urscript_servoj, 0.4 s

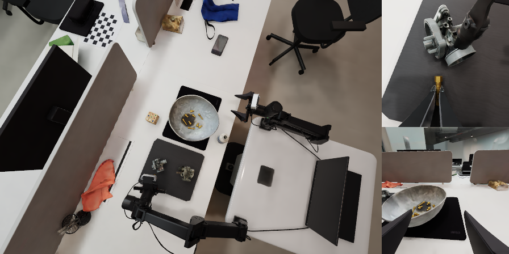R joints -2 1 1 2 -5 1, 247 -297 174, 100 5 1, 5 -100 -2, 88. L joints 4 151 141 -73 38 79, 531 237 29, 11 -61 -79, -97 -23 4, 8. Camera 378 61 967, 6 -19 -98, -94 -34 1
servoj([-0.0384, 0.0115, 0.0231, 0.0305, -0.0786, 0.0144]) # right
rq_move(0) # right
servoj([0.0656, 2.6293, 2.4601, -1.2816, 0.6579, 1.3747]) # left
rq_move(231) # left

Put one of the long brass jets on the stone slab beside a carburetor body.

servoj([0.0528, 2.6137, 2.4422, -1.2278, 0.6610, 1.3739]) # left
rq_move(202) # left
